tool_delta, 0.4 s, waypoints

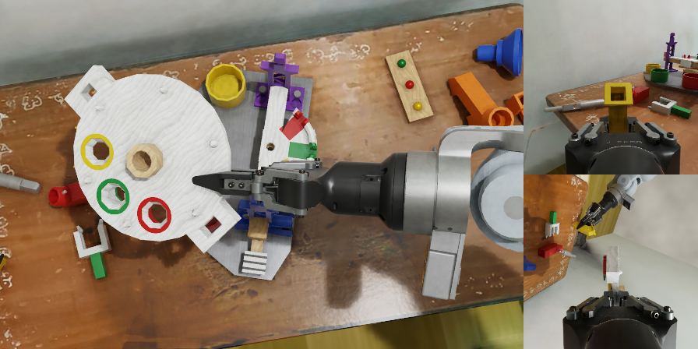R -68 591 133, -97 21 11, -24 -90 -37, 8. L -382 834 85, 48 25 84, 87 0 -50, 25. Camera 864, -2 97 23, 100 2 0

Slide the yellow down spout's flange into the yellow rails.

R500500500500500500492 L617521534468486543475
